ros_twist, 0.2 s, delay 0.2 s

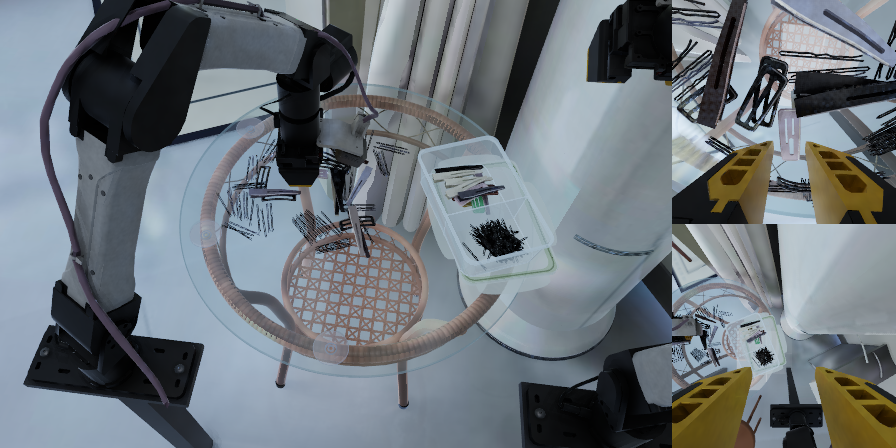R 275 -255 309, 46 -2 -89, 2 -100 3, 60. L 339 120 12, -1 2 -100, -99 -11 1, 31. Camera -199 1 695, 54 7 -84, 12 -99 0

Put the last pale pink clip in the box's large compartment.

right_twist: {linear: {x: 0.000, y: 0.000, z: 0.000}, angular: {x: 0.00, y: 0.00, z: 0.00}}
right_gripper: {position: 0.060}
left_twist: {linear: {x: 0.002, y: 0.002, z: -0.001}, angular: {x: -0.01, y: 0.02, z: -0.01}}
left_gripper: {position: 0.022}
